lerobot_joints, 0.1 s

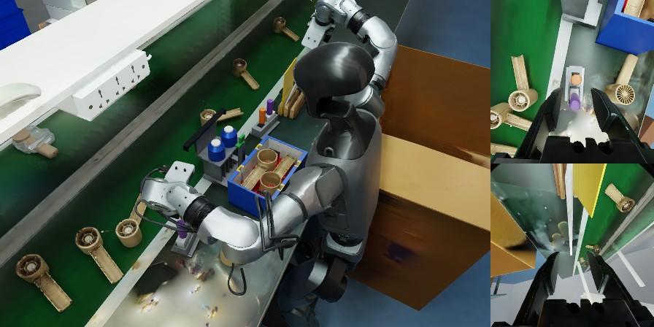R joints 110 -102 -136 26 -8 -22 85, 222 -446 264, 22 -45 -86, 97 1 24, 43. L joints -73 91 -53 6 -31 23 -82, 276 233 132, 8 -43 -90, -98 -20 1, 43. Camera -78 568 801, 33 -59 -74, -87 -48 0
{"right_j1.pos": 109.9, "right_j2.pos": -102.3, "right_j3.pos": -135.7, "right_j4.pos": 26.1, "right_j5.pos": -8.1, "right_j6.pos": -22.0, "right_j7.pos": 84.7, "right_grip.pos": 52, "left_j1.pos": -72.9, "left_j2.pos": 90.5, "left_j3.pos": -52.6, "left_j4.pos": 6.3, "left_j5.pos": -31.3, "left_j6.pos": 23.0, "left_j7.pos": -82.1, "left_grip.pos": 53}

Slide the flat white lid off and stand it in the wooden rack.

{"right_j1.pos": 105.2, "right_j2.pos": -91.7, "right_j3.pos": -126.6, "right_j4.pos": -0.6, "right_j5.pos": -0.1, "right_j6.pos": 6.5, "right_j7.pos": 80.4, "right_grip.pos": 53, "left_j1.pos": -73.5, "left_j2.pos": 90.0, "left_j3.pos": -52.8, "left_j4.pos": 7.2, "left_j5.pos": -30.0, "left_j6.pos": 23.7, "left_j7.pos": -83.0, "left_grip.pos": 53}
